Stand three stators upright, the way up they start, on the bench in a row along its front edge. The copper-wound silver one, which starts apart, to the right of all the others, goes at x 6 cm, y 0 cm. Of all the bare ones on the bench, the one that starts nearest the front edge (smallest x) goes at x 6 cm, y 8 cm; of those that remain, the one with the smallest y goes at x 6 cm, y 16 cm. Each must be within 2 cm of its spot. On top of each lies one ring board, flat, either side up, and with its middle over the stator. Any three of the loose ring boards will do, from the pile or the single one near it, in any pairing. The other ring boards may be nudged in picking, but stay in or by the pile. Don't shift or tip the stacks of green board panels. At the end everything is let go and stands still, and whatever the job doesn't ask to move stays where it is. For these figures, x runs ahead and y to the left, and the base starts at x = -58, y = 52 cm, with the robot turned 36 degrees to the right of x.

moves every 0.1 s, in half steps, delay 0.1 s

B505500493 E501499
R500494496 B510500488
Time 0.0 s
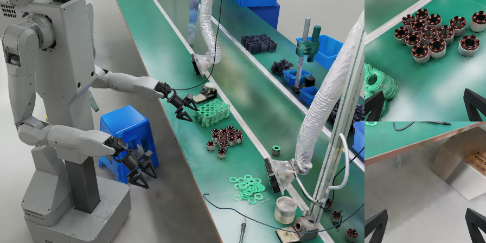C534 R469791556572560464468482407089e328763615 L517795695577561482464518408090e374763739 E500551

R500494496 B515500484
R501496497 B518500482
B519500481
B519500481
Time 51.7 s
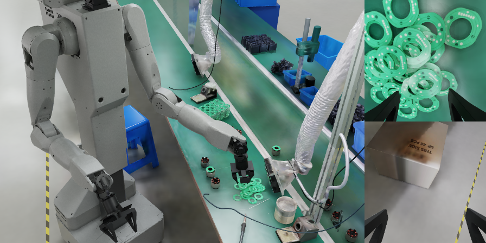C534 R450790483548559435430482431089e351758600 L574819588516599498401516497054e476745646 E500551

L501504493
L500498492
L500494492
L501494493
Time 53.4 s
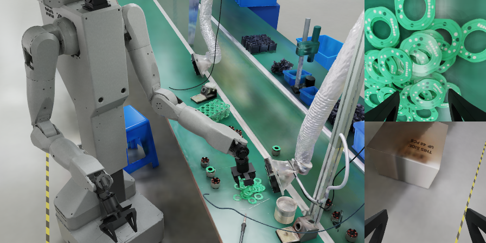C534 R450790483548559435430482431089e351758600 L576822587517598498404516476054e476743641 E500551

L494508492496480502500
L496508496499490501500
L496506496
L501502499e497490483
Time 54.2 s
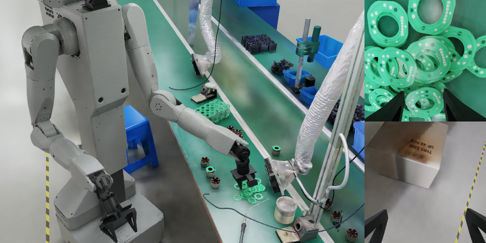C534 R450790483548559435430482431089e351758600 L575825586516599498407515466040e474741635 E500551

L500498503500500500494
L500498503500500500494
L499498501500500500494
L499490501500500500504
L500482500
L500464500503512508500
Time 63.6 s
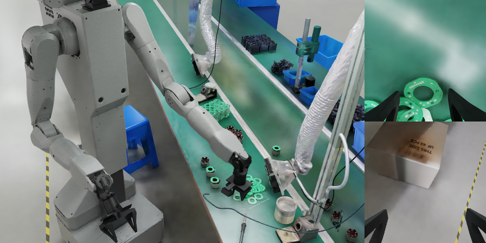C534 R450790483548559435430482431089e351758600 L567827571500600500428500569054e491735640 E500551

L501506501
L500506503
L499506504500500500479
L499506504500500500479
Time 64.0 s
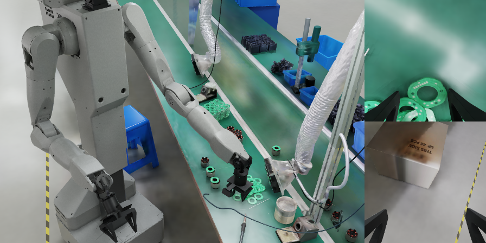C534 R450790483548559435430482431089e351758600 L567827570500600499428501569045e491734639 E500551

L497506506500500500489
L498508509
L496508507
L496508507
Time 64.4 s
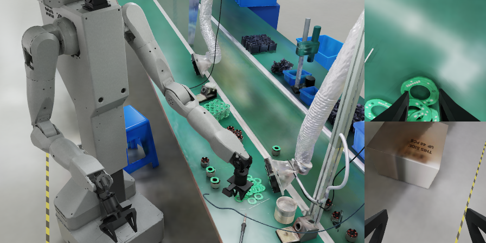C534 R450790483548559435430482431089e351758600 L567826570501600499428501569033e491735639 E500551

L496496507
L498486509
L497460506
L500434503
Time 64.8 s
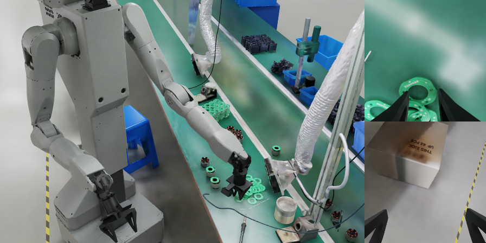C534 R450790483548559435430482431089e351758600 L565825571499600500429500570033e490736641 E500551

L508420497
L508420497
L507450498
L506478500
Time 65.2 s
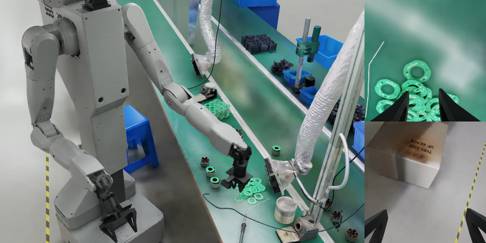C534 R450790483548559435430482431089e351758600 L566811569501600499429502571033e489739645 E500551

L502498504
L500496503
L501492501
L503492500
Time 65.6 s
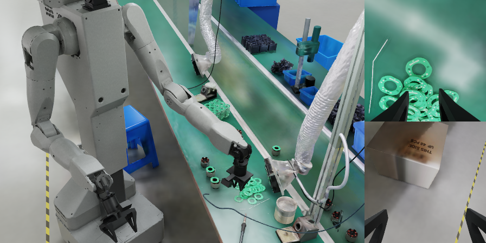C534 R450790483548559435430482431089e351758600 L565813570500600499429501570033e489739646 E500551

L504494501
L503494500
L501494499
L500496500
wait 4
L503518494500504500524
L507540490500508500524
L507550487500514500514
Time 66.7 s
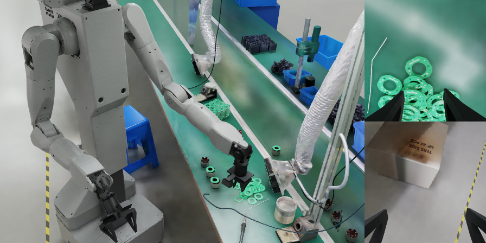C534 R450790483548559435430482431089e351758600 L567816571501600499430501571056e490737644 E500551

L502546486501516501500
L501534484500516500500
L502524486500516500500
L502516491500512500500
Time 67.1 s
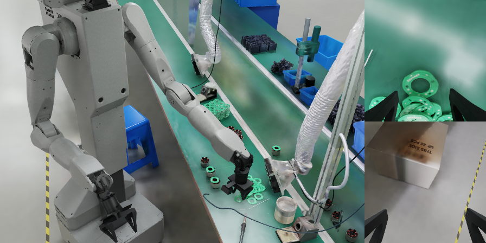C534 R450790483548559435430482431089e351758600 L568825569499600500438500578057e492734639 E500551

L501512493500508500500
L500510494
L498508493
L497506494
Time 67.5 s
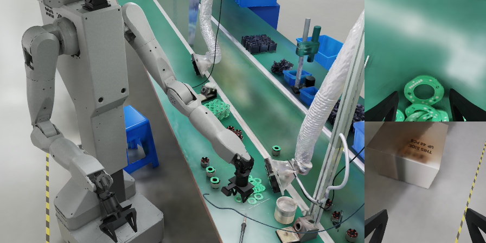C534 R450790483548559435430482431089e351758600 L568827569499600500440499580057e494731637 E500551

L497506494
L498504496499502499476
L497502494499502499476
L496502496499502499487
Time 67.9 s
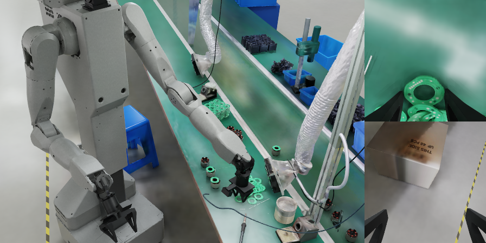C534 R450790483548559435430482431089e351758600 L569827569499600500440500580042e494731636 E500551

L497502494499502499493
L497504497499502499493
L497502497499502499493
L493500493
L490496490
L485492489
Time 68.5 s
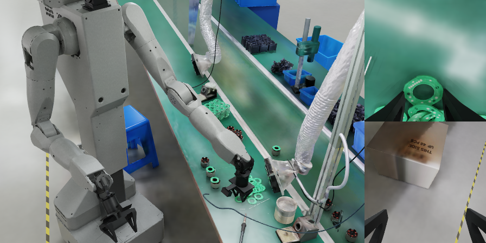C534 R450790483548559435430482431089e351758600 L568827568501600500441501581042e493732637 E500551

L480492489
L479486494
L484476496
L490456502501494501490
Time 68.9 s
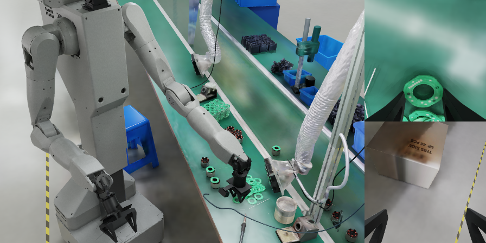C534 R450790483548559435430482431089e351758600 L565825566500600499442501581042e491734639 E500551

L495438506501486501490
L497434506500482500490
L503436511500482500490
L502462510501490501490
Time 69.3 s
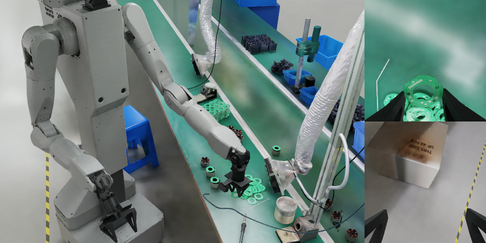C534 R450790483548559435430482431089e351758600 L563814566500600499433501574042e489737642 E500551

L502486507
L500498506
L500496506
L500494503
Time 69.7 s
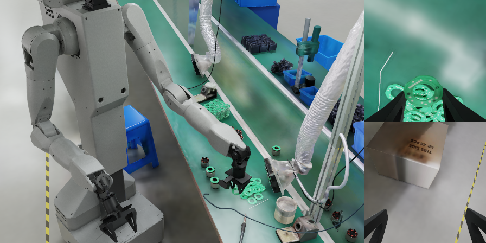C534 R450790483548559435430482431089e351758600 L564812566501600499432501574042e488738644 E500551

L500494503
L502494504
L500496503
hold
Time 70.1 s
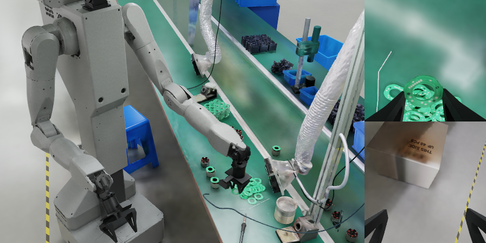C534 R450790483548559435430482431089e351758600 L563812567500600499432500574042e488739644 E500551

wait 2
L489498517
L480496536
L470502559
L465508574
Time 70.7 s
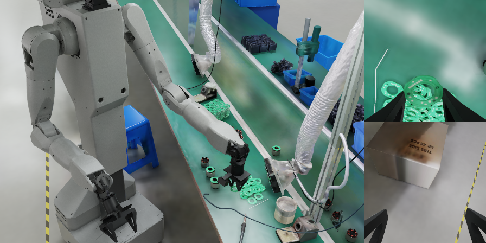C534 R450790483548559435430482431089e351758600 L561810571500600498433501574041e486742650 E500551

L463510575
L463508572
L463502569
L463498569e481520588
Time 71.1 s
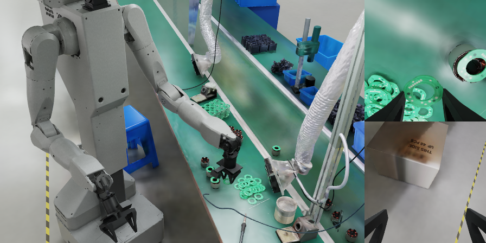C534 R450790483548559435430482431089e351758600 L553811585500600499432500574041e480749665 E500551

L465500571e484514591
L471502579
L472502569
L466502564
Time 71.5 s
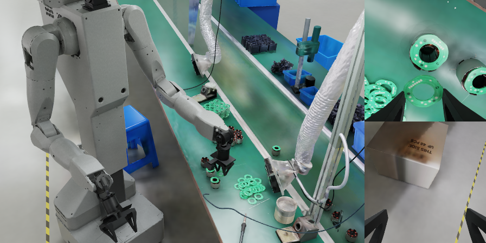C534 R450790483548559435430482431089e351758600 L547811598500600500432500574041e476752680 E500551

L464500565
L474498552e493496570
L471502558e496492575
L473498565
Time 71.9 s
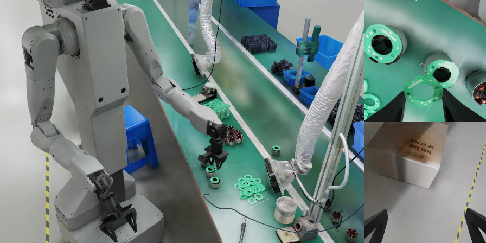C534 R450790483548559435430482431089e351758600 L540812608498600500432499574041e472753692 E500551

L485496543
L478504542
L475500545e495486564
L471496549e496482572
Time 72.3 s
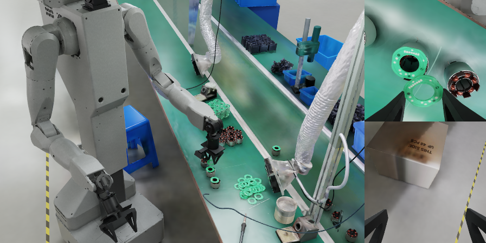C534 R450790483548559435430482431089e351758600 L536810616499600498432500573041e470751703 E500551

L481502559
L490502537
L487504523
L487504518e504486534
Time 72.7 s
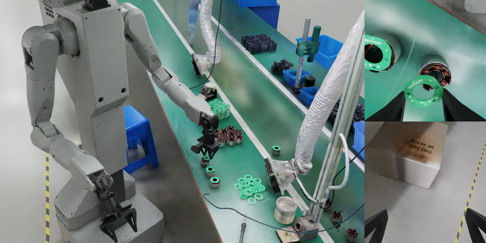C534 R450790483548559435430482431089e351758600 L533812626499600501432499573041e469749713 E500551

L489504517e508484535
L497510521
L501512514
L496512507
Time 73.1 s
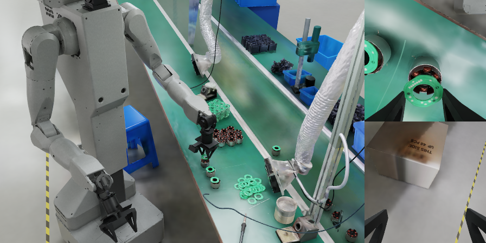C534 R450790483548559435430482431089e351758600 L531813628499600500432500574041e470748717 E500551

L496508504
L497512503e509490511
L500514500e513490509
L500508503
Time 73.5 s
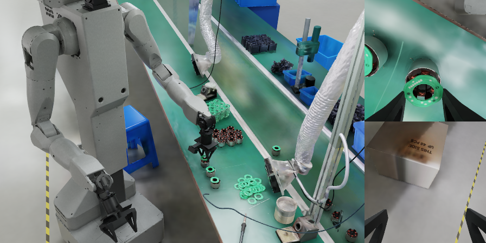C534 R450790483548559435430482431089e351758600 L529816629498600500433499574041e470747718 E500551

L507500501
L507496498
L504496498
L506496497
L504496498
L504496498
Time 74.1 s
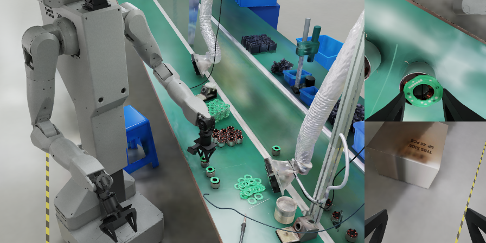C534 R450790483548559435430482431089e351758600 L530816629499600500432499574041e470747718 E500551

hold
hold
hold
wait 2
L500498500500500500514
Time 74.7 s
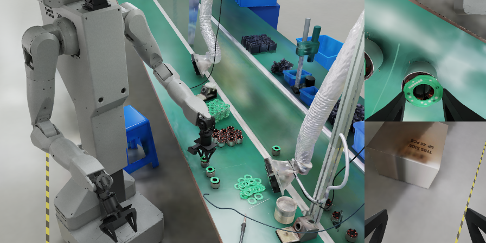C534 R450790483548559435430482431089e351758600 L530816629499600499432500574041e471747718 E500551

L500498500500500500514
L500496500500500500511
L500494500
L499482501
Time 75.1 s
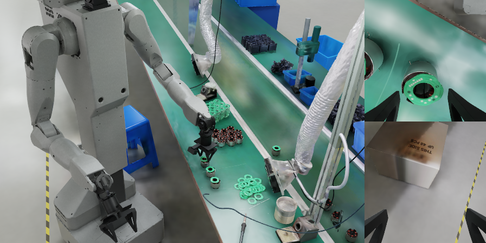C534 R450790483548559435430482431089e351758600 L530816629499600499432500574054e471747719 E500551

L499472501e519484518
L494450503e527478527
L493436510
L479422514
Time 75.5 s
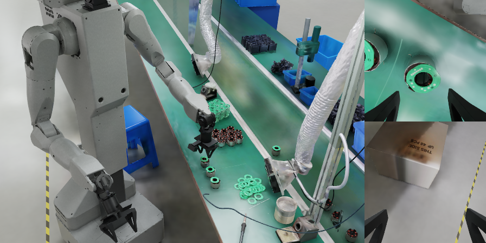C534 R450790483548559435430482431089e351758600 L531807629500600500432500573054e474744722 E500551

L464420521
L453436530e522456564
L456448533e531448567
L477468528
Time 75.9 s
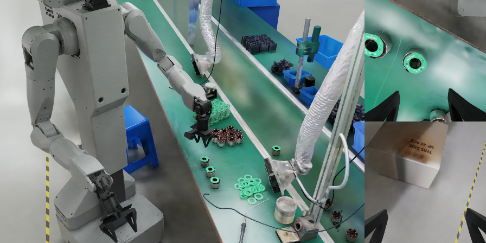C534 R450790483548559435430482431089e351758600 L523794632499600498432500573054e477739729 E500551

L494490516
L494502503
L492502500
L494502500
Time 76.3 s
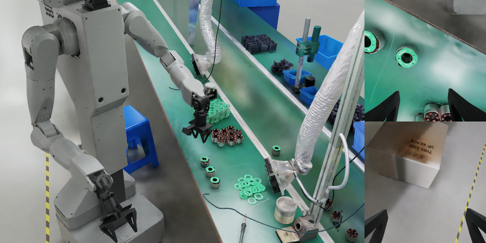C534 R450790483548559435430482431089e351758600 L523792635500600499432500573054e479736734 E500551

L494502500
L494500500
hold
hold
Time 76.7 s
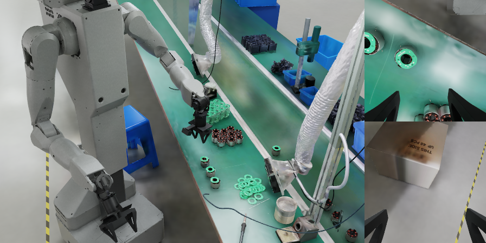C534 R450790483548559435430482431089e351758600 L523792635500600499432500573054e479736734 E500551

hold
hold
hold
hold
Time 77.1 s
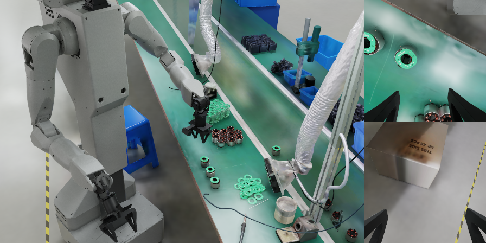C534 R450790483548559435430482431089e351758600 L523792635500600499432500573054e479736734 E500551

hold
hold
hold
hold
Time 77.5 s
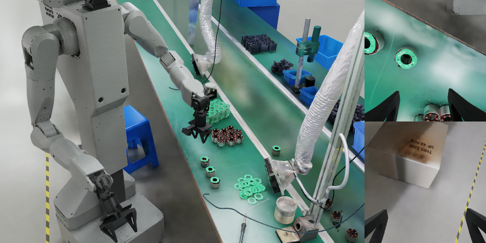C534 R450790483548559435430482431089e351758600 L523792635500600499432500573054e479736734 E500551

hold
hold
hold
hold
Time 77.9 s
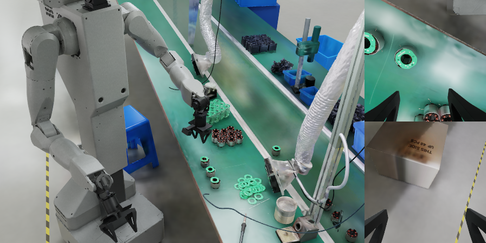C534 R450790483548559435430482431089e351758600 L523792635500600499432500573054e479736734 E500551

done
